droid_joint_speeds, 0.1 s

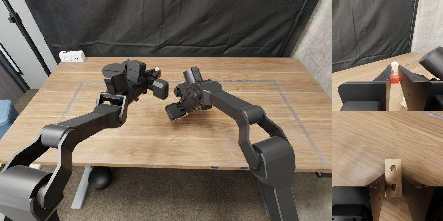R joints 19 137 113 -34 -7 -8, 552 -43 41, 47 28 -84, 48 -88 -3, 22. L joints -13 112 75 34 22 0, 550 57 242, 82 -57 -4, -57 -82 1, 9. Camera 21 18 620, 67 1 -74, -1 -100 -2

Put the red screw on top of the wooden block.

[0.02, 0.18, 0.37, -0.39, 0.12, -0.01, 1.00, 0.00, 0.00, 0.00, 0.00, 0.00, 0.00, 1.00]
